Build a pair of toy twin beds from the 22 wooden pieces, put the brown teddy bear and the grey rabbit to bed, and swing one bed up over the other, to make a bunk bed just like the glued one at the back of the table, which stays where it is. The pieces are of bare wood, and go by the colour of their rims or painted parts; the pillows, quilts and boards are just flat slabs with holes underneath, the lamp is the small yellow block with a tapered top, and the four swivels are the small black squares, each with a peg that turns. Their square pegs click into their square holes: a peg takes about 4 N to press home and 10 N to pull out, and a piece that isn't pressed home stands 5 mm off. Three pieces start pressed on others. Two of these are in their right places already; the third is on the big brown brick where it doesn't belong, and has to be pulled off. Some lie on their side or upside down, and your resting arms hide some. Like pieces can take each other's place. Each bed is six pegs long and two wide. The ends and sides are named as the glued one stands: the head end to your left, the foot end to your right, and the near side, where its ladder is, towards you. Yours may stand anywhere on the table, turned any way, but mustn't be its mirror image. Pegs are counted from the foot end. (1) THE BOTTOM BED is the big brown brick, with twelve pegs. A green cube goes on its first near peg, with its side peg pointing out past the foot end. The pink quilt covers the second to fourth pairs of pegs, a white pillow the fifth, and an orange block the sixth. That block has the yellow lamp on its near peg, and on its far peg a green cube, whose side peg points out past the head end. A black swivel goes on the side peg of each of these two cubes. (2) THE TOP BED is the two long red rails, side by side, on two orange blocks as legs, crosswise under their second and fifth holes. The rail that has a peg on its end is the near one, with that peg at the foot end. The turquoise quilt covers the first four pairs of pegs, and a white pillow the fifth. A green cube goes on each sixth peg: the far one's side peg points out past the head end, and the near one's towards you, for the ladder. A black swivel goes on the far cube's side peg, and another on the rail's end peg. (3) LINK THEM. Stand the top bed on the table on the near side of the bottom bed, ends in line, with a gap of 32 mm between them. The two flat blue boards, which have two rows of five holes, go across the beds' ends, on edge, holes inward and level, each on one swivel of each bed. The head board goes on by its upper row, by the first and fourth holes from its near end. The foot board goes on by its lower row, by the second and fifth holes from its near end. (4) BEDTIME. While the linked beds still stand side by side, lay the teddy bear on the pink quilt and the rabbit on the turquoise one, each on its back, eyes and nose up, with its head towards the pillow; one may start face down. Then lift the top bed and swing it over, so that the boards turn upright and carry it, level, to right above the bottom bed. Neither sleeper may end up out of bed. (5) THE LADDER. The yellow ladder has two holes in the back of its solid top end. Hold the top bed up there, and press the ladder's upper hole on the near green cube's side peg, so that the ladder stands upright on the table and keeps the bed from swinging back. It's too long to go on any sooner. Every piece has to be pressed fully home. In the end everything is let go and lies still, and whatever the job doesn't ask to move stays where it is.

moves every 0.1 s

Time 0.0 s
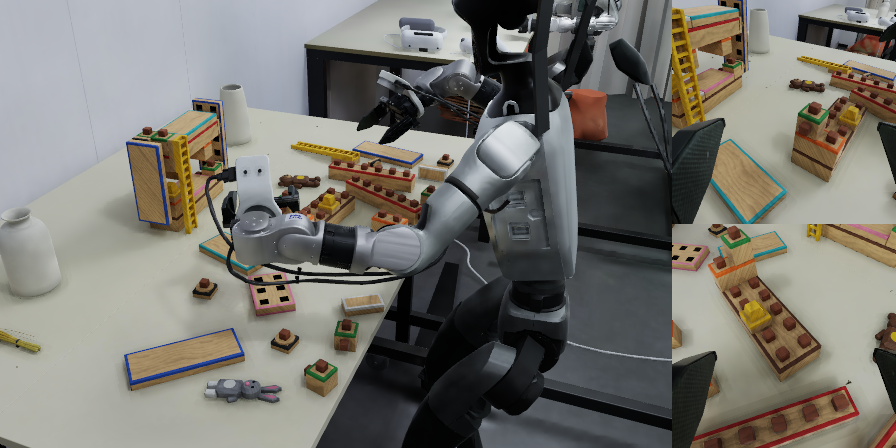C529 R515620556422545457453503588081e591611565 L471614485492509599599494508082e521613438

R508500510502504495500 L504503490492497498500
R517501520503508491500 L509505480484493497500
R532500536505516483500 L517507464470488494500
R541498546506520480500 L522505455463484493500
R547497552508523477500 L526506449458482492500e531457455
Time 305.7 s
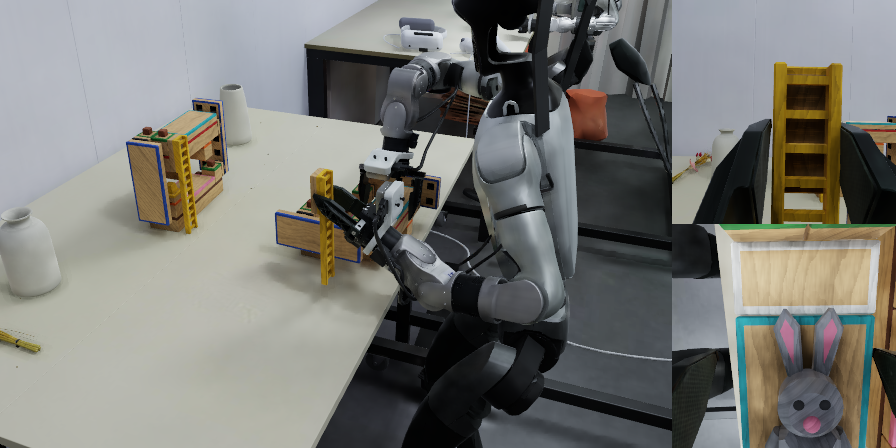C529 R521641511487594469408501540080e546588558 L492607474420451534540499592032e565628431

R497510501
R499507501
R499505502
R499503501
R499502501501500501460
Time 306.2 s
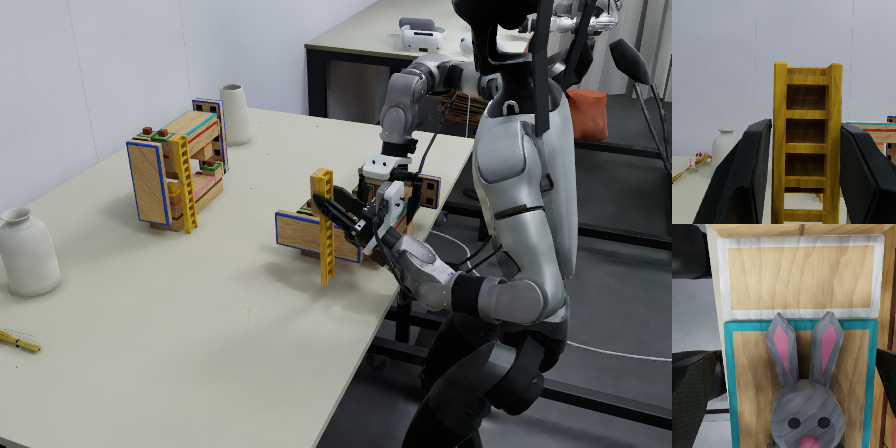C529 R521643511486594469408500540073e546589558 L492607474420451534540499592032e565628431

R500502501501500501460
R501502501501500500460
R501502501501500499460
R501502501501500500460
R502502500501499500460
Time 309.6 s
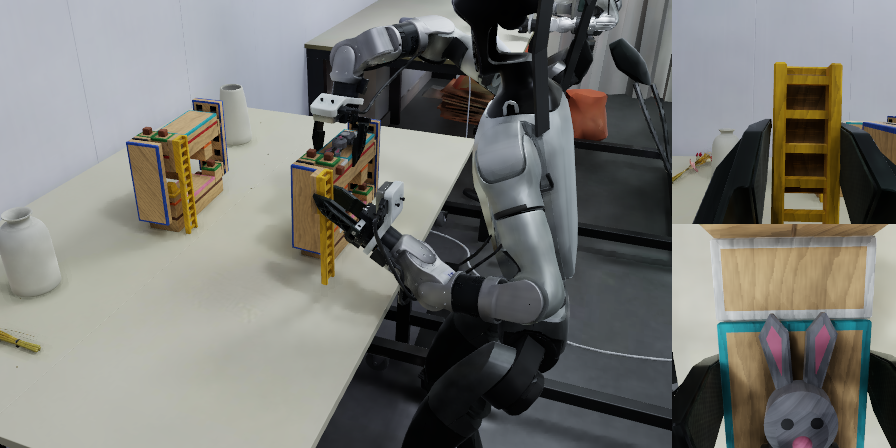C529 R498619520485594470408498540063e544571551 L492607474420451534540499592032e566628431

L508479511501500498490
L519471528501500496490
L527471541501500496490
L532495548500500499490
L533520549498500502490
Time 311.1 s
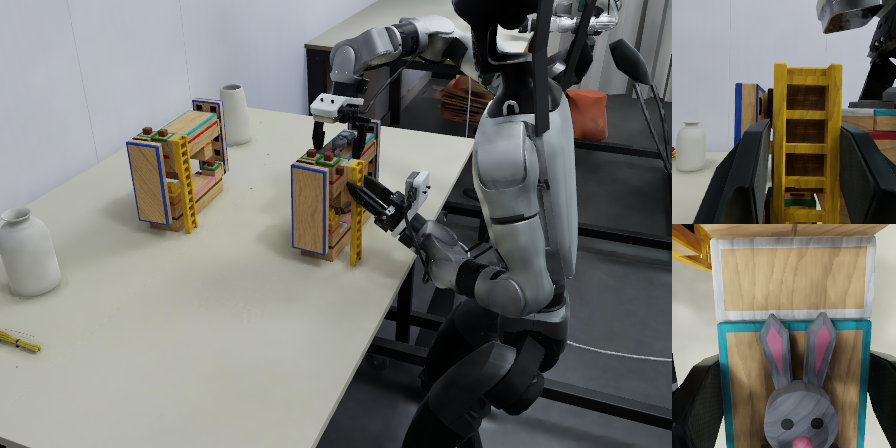C529 R498619520485594470408498540063e544571551 L505615499421449534539500592032e566635445

L502499503
L501499502
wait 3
L499501501
L497502501
L496504502
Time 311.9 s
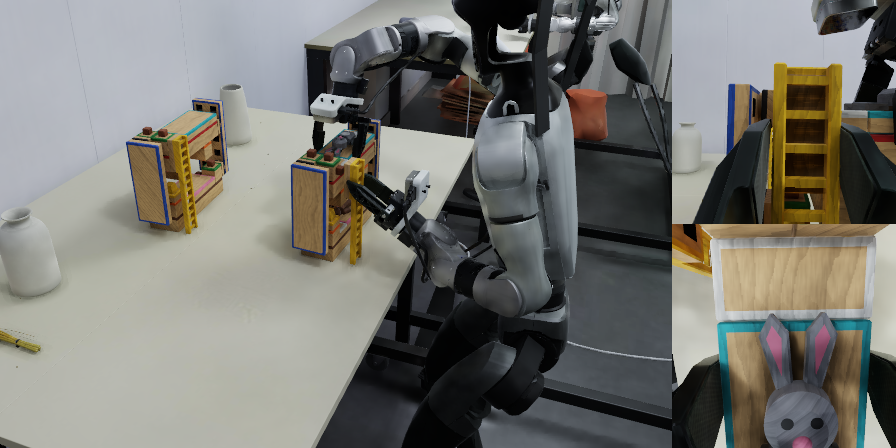C529 R498619520485594470408498540063e544571551 L505615500421449534540500592032e566635445

L496504501
L497503500
L498502499
L498501499
L498501499
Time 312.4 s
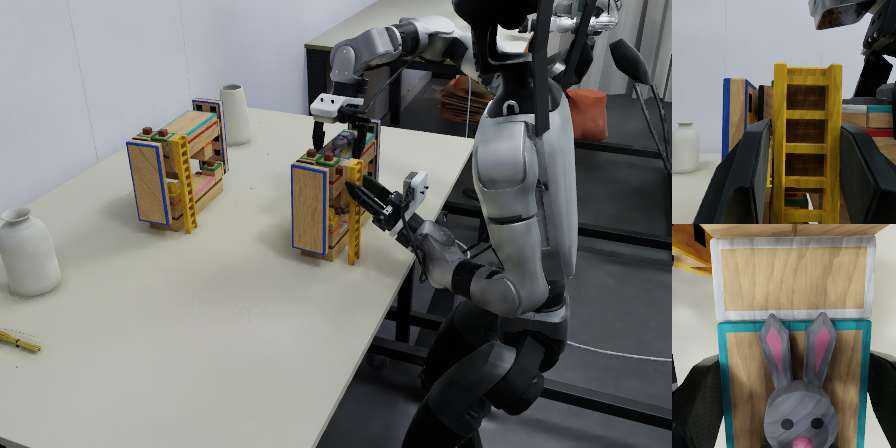C529 R498619520485594470408498540063e544571551 L504615500421449535540500592031e565635446

L499501498
hold
hold
hold
hold
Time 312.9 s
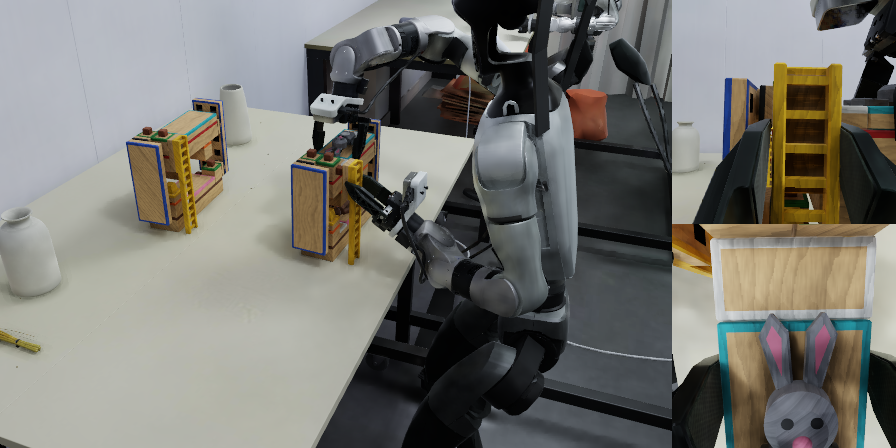C529 R498619520485594470408498540063e544571551 L504615500421449534540499592031e565635446

L499501499500499499490
L499501498
L499501499
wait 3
L498501499
L498501499499499499490
L497501500
L497501501
L497501501
L496501502
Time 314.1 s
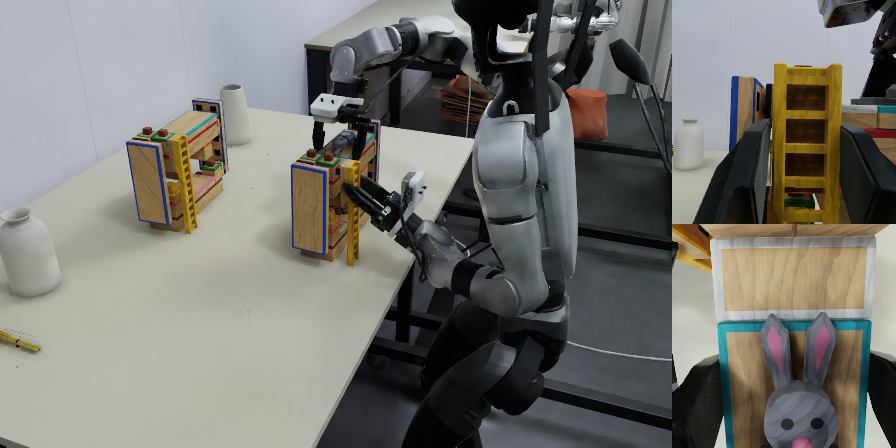C529 R498619520485594470408498540063e544571551 L503615499420450533539499592031e565636446

L496501502
L496501503
L497501502
L498501502
L498501502
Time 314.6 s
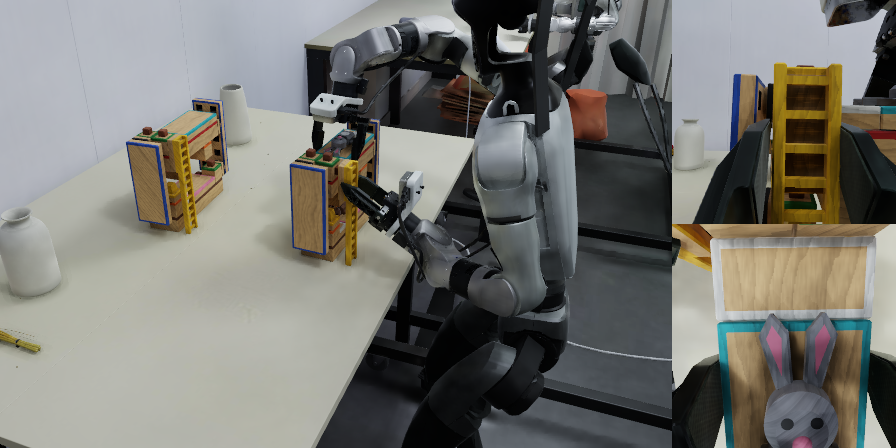C529 R498619521484594470408497540063e544571551 L502615500420450533538499592031e564636446

L498501502
L498501502
L499501501
R501500498
R501500498
R501500498
R502500498
R501500498
R501500499
hold
L500501502
L500502503
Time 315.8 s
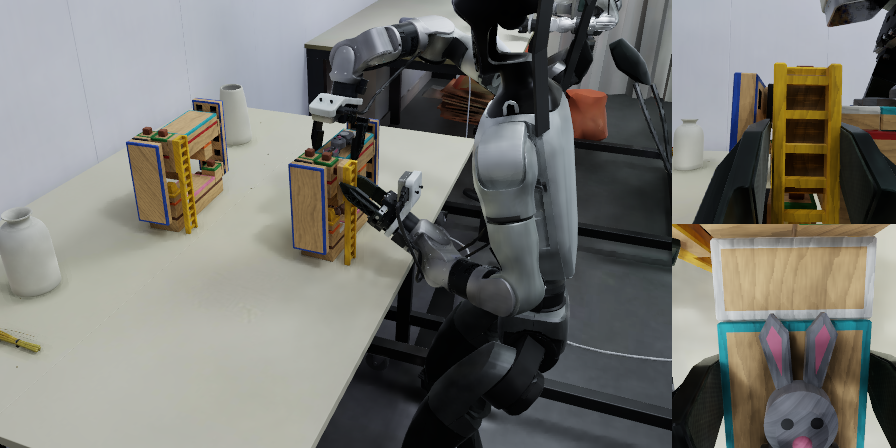C529 R498619521484594470409497541063e544571551 L502615500420450533538499592031e564636446

L500502503
L501502504
L500503504
L500503504
L499503503
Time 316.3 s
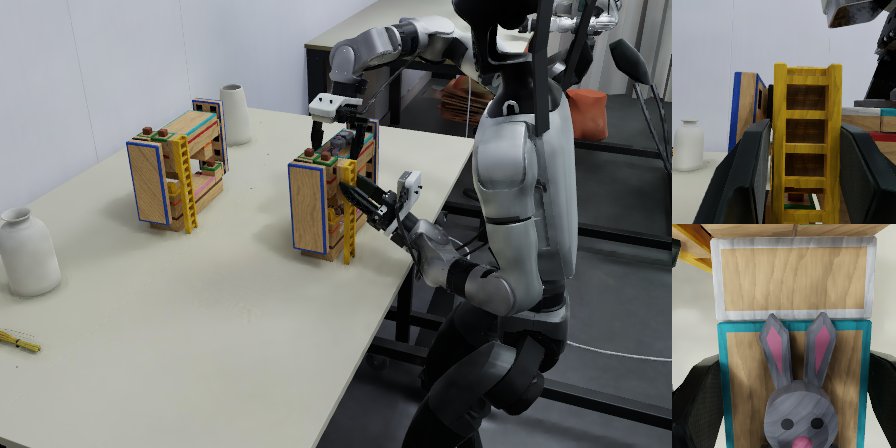C529 R497619521483594471409497541063e544571551 L502615500420449532538498592032e563636447

L499502503
L499502503
R502499499 L498502503
R502499499 L498502503
R502499498 L499502502
R502500498 L499502501
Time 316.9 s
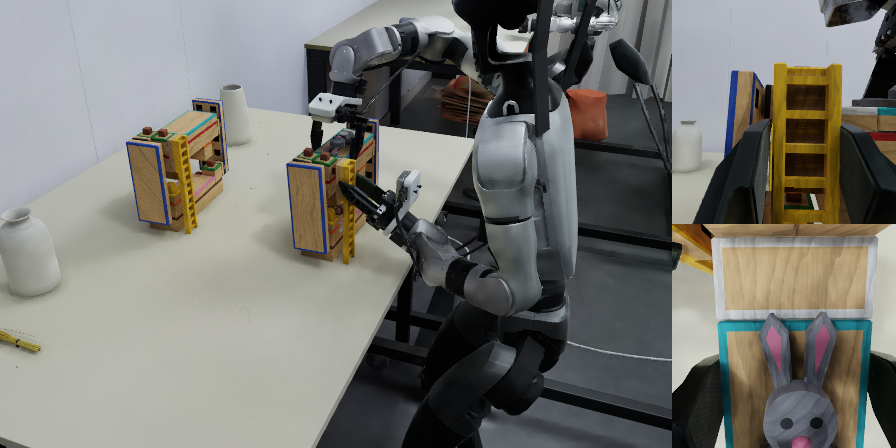C529 R497619522483594471409496541063e544571551 L501615501420449533539499592032e563636447

R502500498 L499502501
R502499498 L499502501
R502500498 L499502501
R502500498 L499502501
R502499498 L499502501
R502499498 L499502501
R502500498 L499502501
R502500498 L499502501
R502500498 L499502501
R502500498 L499502501
R502499498 L501502500
R502500498 L502501499
R502500498 L504500498
R502500498 L505500497
R502499498 L504500498
L502501499500500501490
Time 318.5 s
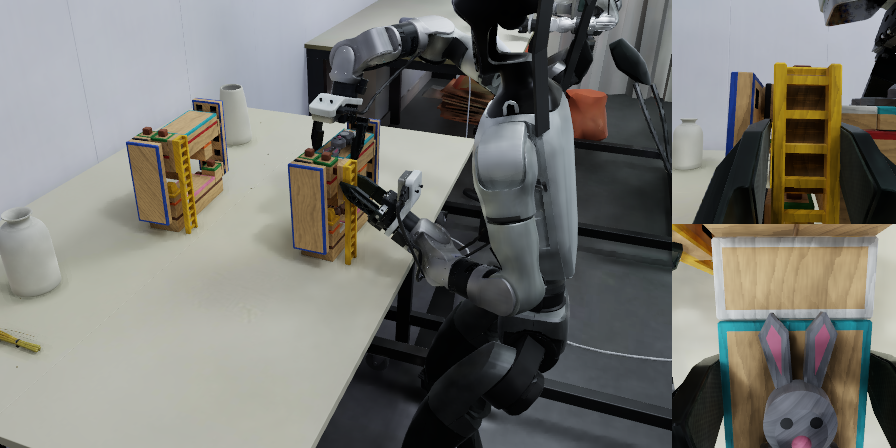C529 R498619521484594470409497541063e544571551 L502615500420450533538499592032e564636447

L500502500
L500502501
L500502501
L500502500
L500502500
L500502500
hold
L500502500
L500502500
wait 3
L500502500
L500502500
hold
L501502500
L502501499
L503501498
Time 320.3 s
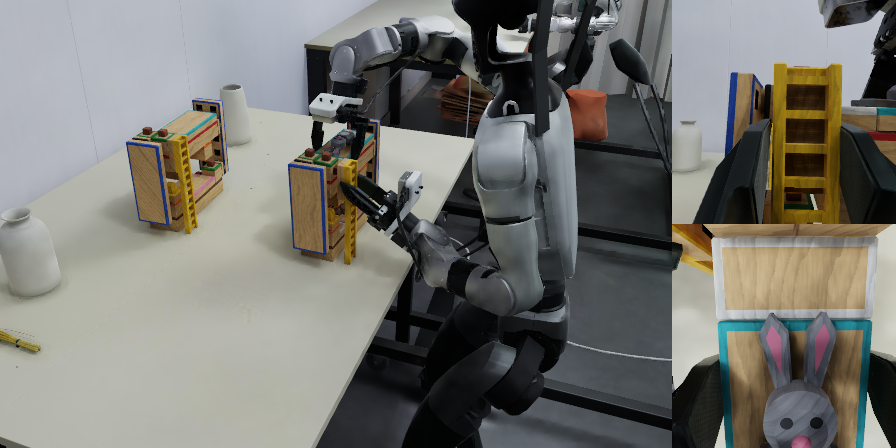C529 R498619521484594470409497540063e544571551 L502615500421449533539498592032e564636447

L504501498
L503501499
L502501500
L501502500500500501490
L500503500
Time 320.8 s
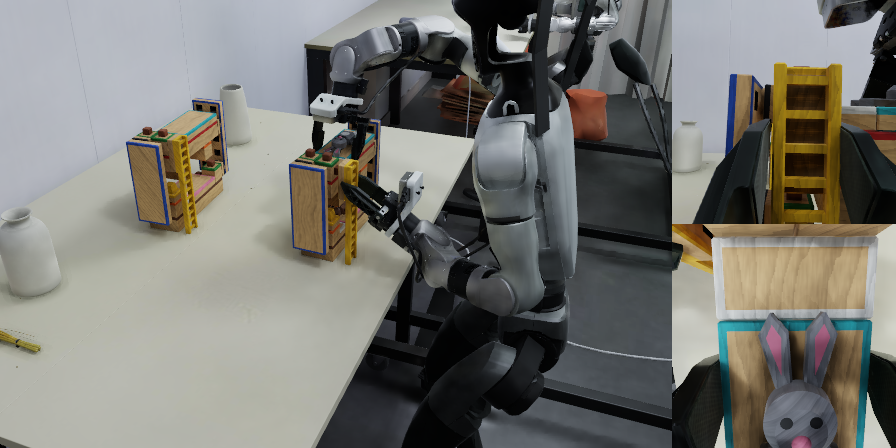C529 R498619521484594470408497540063e544571551 L503615500421448532539499592032e564636447

L500503500
L500503500
L500503500
L500503500
L500503500
L500503500
L500503500
L500503500
L500503500
L500502500
L500503500
L500503500
L500502500
L501502500
L502502499
L503501498
L504500498
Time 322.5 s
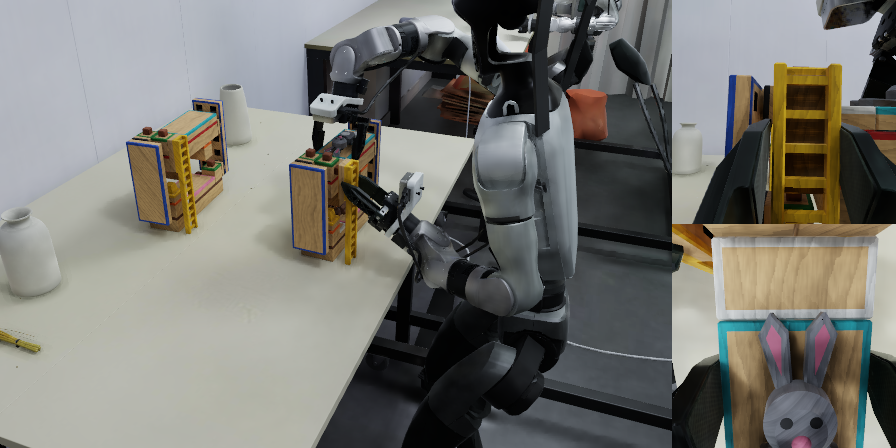C529 R498619521485594470408498540063e544571551 L503615500421448533539499592032e563636447

L503500498
L501501499
L500501499
L499501500500500501490
hold
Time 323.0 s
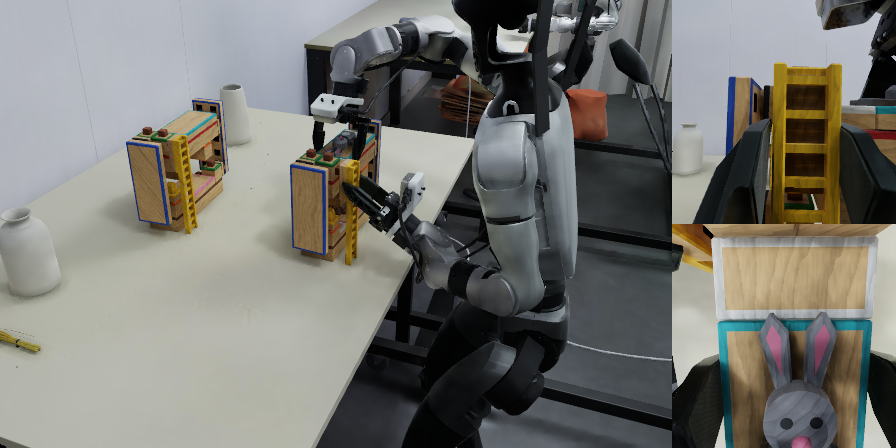C529 R498619520485594470408498540063e544571551 L503615500421447532539499592032e564636447

L500502500
L500502500
L500502500
L500502500
L500502500
L500502499
L500502500
hold
L500502500
L500502500
L500502500
L500502500
L501502499
L502502498
L504501498
L504501498
L503501498
L501501498
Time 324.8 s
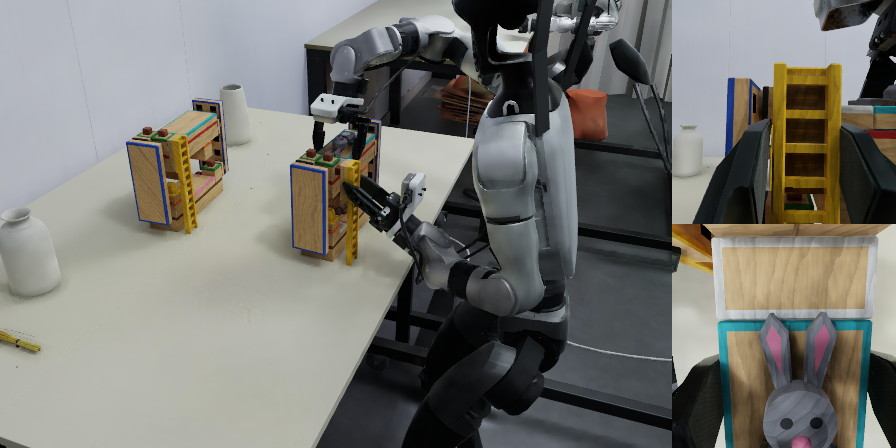C529 R498619520485594470408498540063e544571551 L503615500422447533539500592032e564636447

L500502498
L499502499500499499490
L500502499
L500502499
L500502499
L500502499
L499502499
L499502499
L500502499
L500502499
L500502499
L499502499
L499502499
L500502499
L500502499
L500502499
L499503498
L499503498
L498502499
L497502500
L496503500
L496503500
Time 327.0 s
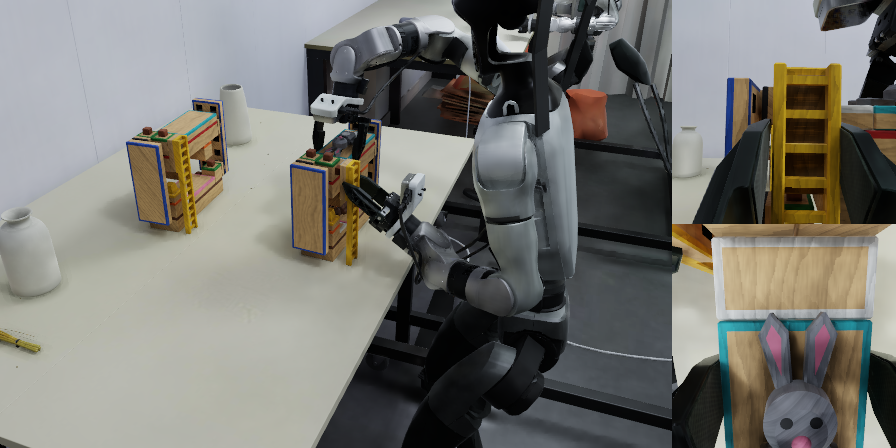C529 R498619520485594470408498540063e544571551 L503615500422446533539500592032e563636447

L495503500
L496503499
L497503499
L497503499
L497503499
L497503499
L497503498
L497503498
L497503498
L497504498
L497504498
L497503499
L497503499
L497503499
L497502499500499499490
L496501500500500500490
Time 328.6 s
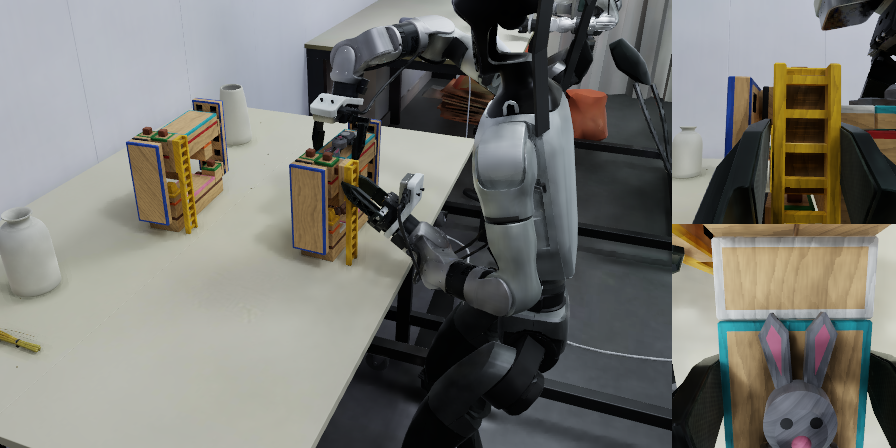C529 R498619521484594470408497540063e544571551 L503615500422446533539500592032e563636447

L496502499
L495503498
L496504498
L496505499
L496504500
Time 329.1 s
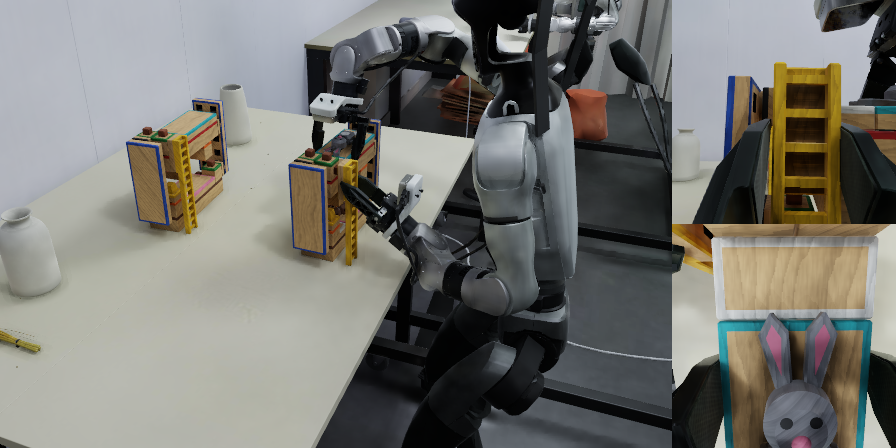C529 R498619521484594470409497541063e544571551 L502615500423445533540500592032e562636447

L497503501
L496503500
L496503499
R498500501 L496504499
R498501501 L496505499
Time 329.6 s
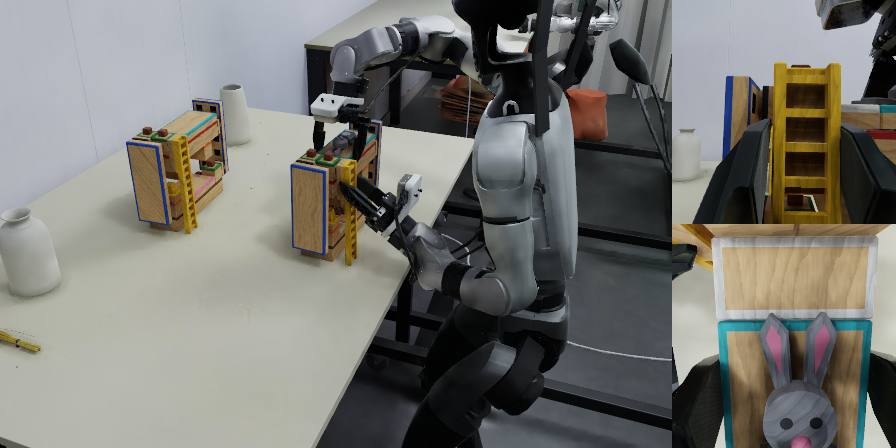C529 R498619520485594470408498540063e544571551 L502615501423445533539500592032e561636447

L498503499
L499502499
L499502499
hold
hold
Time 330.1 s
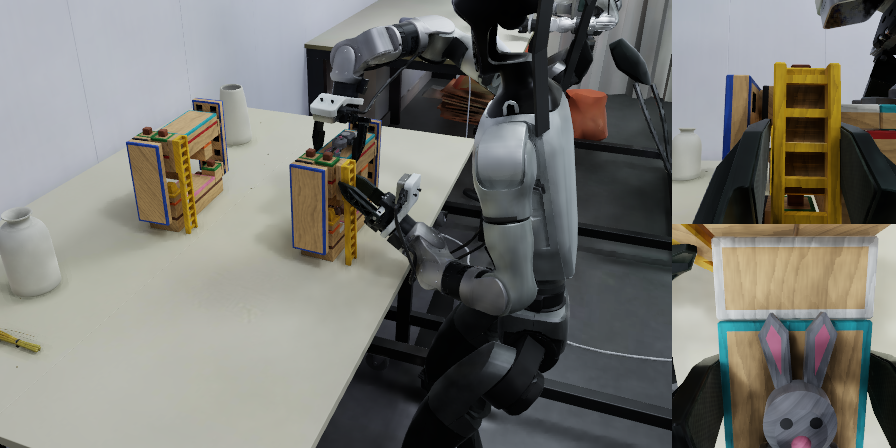C529 R498619521485594470408498540063e544571551 L502615501423446533539500592032e561636447

hold
hold
hold
R503501496499499498490 L496502500500499500490
R507502492497498496490 L492504501
R509502490496497495490 L492506501
